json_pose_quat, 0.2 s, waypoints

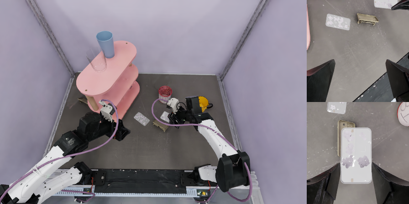R 304 -163 130, 39 61 -69, 86 -51 3, 54. L 204 108 227, 60 -62 -50, -53 -78 34, 88. Camera -108 -36 973, 53 -1 -85, 1 -100 2
{"right": {"position": [0.304, -0.163, 0.130], "rotation": [0.182, -0.796, -0.458, -0.352], "gripper": 0.054}, "left": {"position": [0.204, 0.108, 0.227], "rotation": [0.284, 0.850, -0.173, 0.410], "gripper": 0.088}}

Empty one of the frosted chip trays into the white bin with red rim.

{"right": {"position": [0.369, -0.174, 0.173], "rotation": [0.199, -0.749, -0.531, -0.342], "gripper": 0.042}}
